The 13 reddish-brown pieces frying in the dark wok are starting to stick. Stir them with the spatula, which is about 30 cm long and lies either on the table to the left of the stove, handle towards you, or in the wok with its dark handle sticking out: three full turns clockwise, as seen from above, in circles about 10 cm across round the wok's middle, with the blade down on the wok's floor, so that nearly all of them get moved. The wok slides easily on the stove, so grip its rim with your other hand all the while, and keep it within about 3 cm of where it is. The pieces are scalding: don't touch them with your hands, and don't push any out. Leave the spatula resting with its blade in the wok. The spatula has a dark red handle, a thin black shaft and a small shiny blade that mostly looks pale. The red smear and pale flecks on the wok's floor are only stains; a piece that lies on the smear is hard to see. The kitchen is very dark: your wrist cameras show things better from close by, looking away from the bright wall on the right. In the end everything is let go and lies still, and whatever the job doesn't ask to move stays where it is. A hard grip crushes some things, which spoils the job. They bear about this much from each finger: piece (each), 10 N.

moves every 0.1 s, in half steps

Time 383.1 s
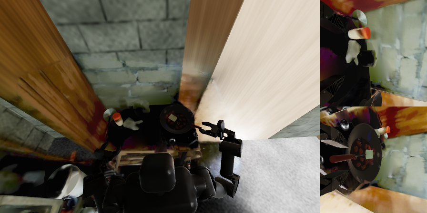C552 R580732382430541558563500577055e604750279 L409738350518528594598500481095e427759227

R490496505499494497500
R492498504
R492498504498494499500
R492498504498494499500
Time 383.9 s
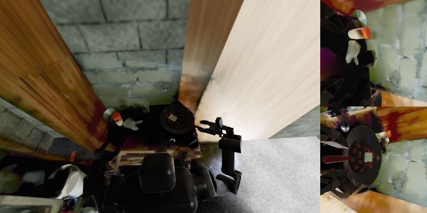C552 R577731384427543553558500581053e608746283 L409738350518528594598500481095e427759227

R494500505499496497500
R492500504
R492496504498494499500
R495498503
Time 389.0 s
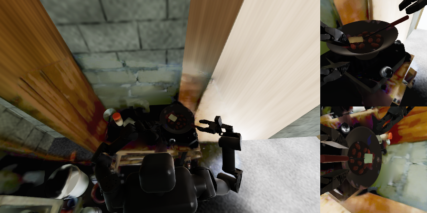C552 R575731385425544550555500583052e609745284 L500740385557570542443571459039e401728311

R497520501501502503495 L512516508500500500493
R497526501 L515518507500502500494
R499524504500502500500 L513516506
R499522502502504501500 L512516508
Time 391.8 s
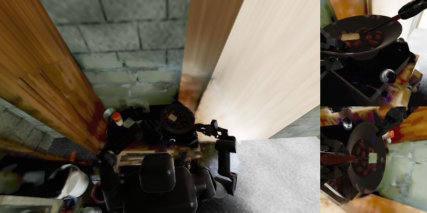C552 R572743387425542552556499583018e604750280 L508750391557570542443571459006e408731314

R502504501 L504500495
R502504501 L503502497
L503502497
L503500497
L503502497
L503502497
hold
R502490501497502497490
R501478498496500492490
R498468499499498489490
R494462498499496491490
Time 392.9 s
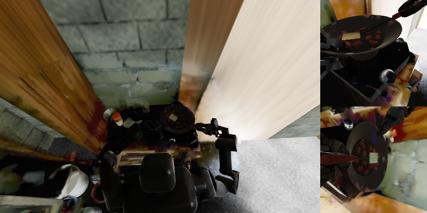C552 R573740387428547551557500582017e607747282 L508750391557570542443571459006e408731314

R494462498499496491490
R492460500500496492490
R490460499500496492490
R492472498502498494490
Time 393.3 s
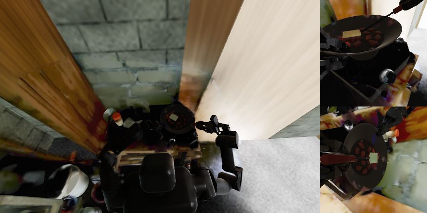C552 R573734387430552549557499582017e611742286 L508750391557570542443571459006e408731314

R491472495500498494490
R493468496499498491490
R491460495499496489490
R490464493497496491490
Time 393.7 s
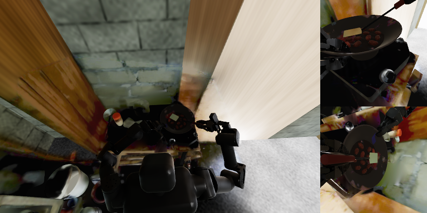C552 R573730386434558548557498582017e615737289 L508750391557570542443571459006e408731314

R492464493499496491490
R491464495499496491490
R491468495499496491490
R492468493497496489490
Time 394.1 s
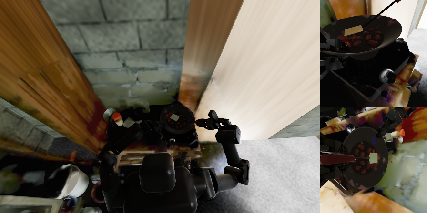C552 R572724385437563545556497583017e619729293 L508750391557570542443571459006e408731314

R491466489495496488490
R491464489495496488490
R490466491495498488490
R492466491495498488490
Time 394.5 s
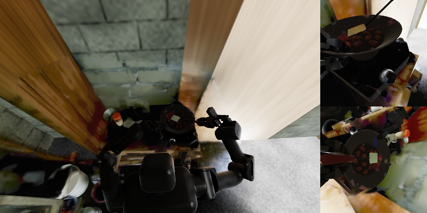C552 R572718383443570542555496583017e623719297 L508750391557570542443571459006e408731314

R492474491499496491490
R495476490496496492490
R496474486493498489490e518434503
R500468485493498487490e518424503
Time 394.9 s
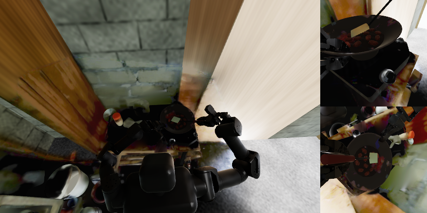C552 R571714381447576537554496584017e626708299 L508750391557570542443571459006e408731314

R502466486495498488490
R498470485493498487490
R499472483493498487490
R500472481493498487490
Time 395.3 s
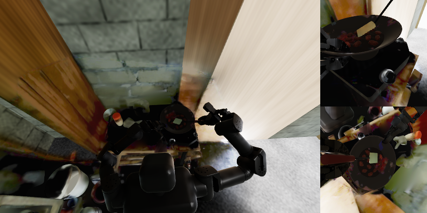C552 R572709378454582533553497585017e627696300 L508750391557570542443571459006e408731314

R500472481491498487490
R501472482491498487490
R501478484495498490490
R495500488
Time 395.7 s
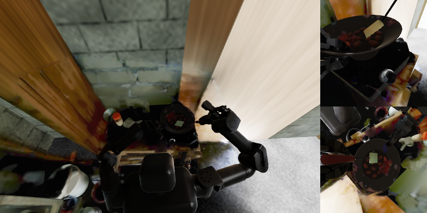C552 R572705375460587528553497585017e626689302 L508750391557570542443571459006e408731314

R488516490
R486522490e505484483
R488520490
R485512500
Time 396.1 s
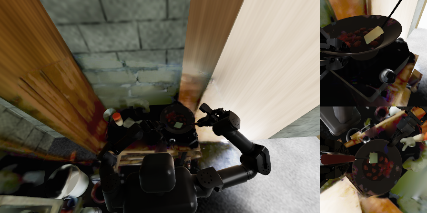C552 R570710374460587528553497585017e627687300 L508750391557570542443571459006e408731314

R479510508
R478508510
R477506512
R477508514
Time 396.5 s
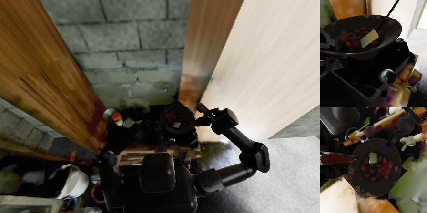C552 R565713377460587528553497585017e626686303 L508750391557570542443571459006e408731314

R477508514
R485504508
R486500510
R484498518
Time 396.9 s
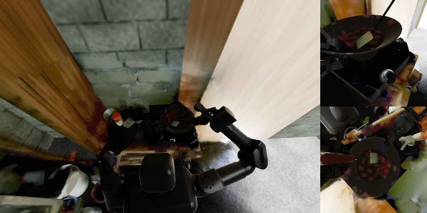C552 R563714380460587528553497585017e624685306 L508750391557570542443571459006e408731314

R481498521
R483498522
R483498520
R489498524
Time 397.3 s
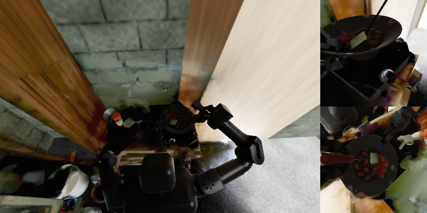C552 R560714384460587528553497585017e622684311 L508750391557570542443571459006e408731314

R494498527
R496498526
R496498526e493482508
R496498526e493480508
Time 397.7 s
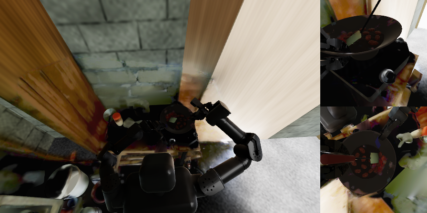C552 R559715390460587528553497585017e620683313 L508750391557570542443571459006e408731314

R505496525
R509496524
R512498523
R512498523
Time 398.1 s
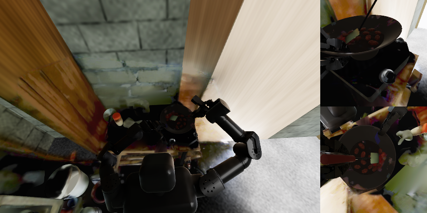C552 R562715396460587528553497585017e619682314 L508750391557570542443571459006e408731314

R512498523
R516498517
R519498512
R524498510
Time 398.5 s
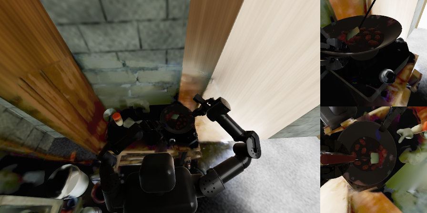C552 R566715399460587528552497585017e619681314 L508750391557570542442571459006e408731314

R526496510
R524496510
R524498503
R526498496
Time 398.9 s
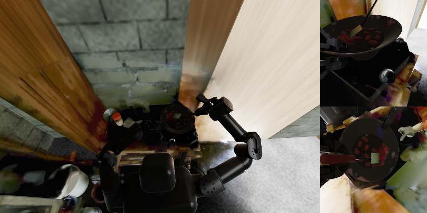C552 R571715401460588528552497585017e620682313 L508750391557570542442571459006e408731314

R527496494
R527496494
R525496495
R524498491
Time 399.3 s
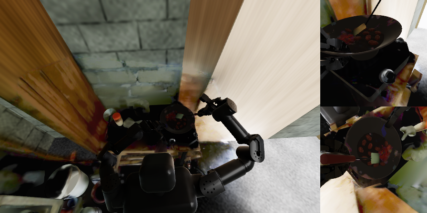C552 R577715400460587528552497585017e622682309 L508750391557570542442571459006e408731314

R522498484
R521496479
R519496479
R518498483
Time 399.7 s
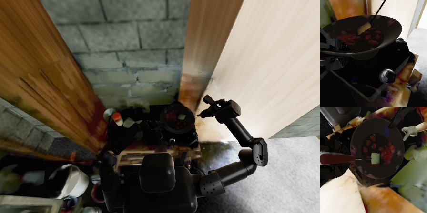C552 R582715396460587528553497585017e625683305 L508750391557570542442571459006e408731314

R513498479
R508498473
R508496469
R508496469
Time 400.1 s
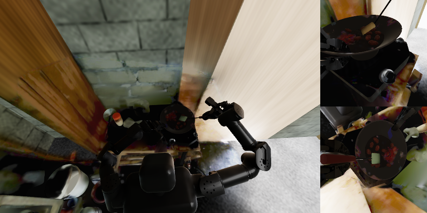C552 R584715391460588528553497585017e627684300 L508750391557570542442571459006e408731314

R506496473
R498496472
R493496469
R491496468
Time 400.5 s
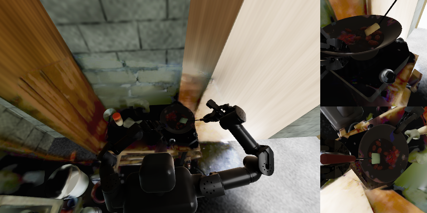C552 R585716386460588528553497585017e628685296 L508750391557570542442571459006e408731314

R490494470
R492494472
R485494474
R479496479
